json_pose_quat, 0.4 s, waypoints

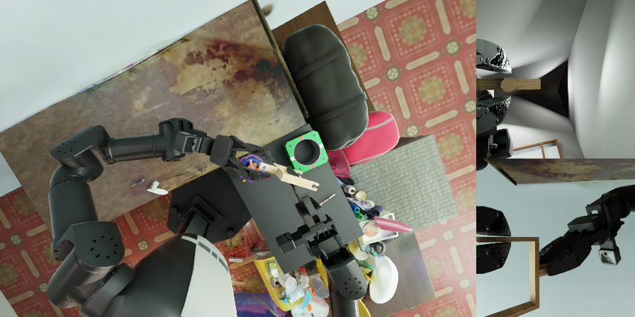R 443 5 278, 35 93 8, -3 -7 100, 7. L 410 63 330, 34 -82 46, -91 -41 -6, 32. Camera 416 173 819, -8 -7 -99, 66 -75 0
{"right": {"position": [0.443, 0.005, 0.278], "rotation": [0.135, 0.121, 0.669, 0.721], "gripper": 0.007}, "left": {"position": [0.410, 0.063, 0.330], "rotation": [0.452, 0.423, -0.304, 0.724], "gripper": 0.032}}

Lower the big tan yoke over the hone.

{"right": {"position": [0.443, 0.006, 0.278], "gripper": 0.000}, "left": {"position": [0.412, 0.058, 0.333], "rotation": [0.452, 0.422, -0.304, 0.724], "gripper": 0.033}}
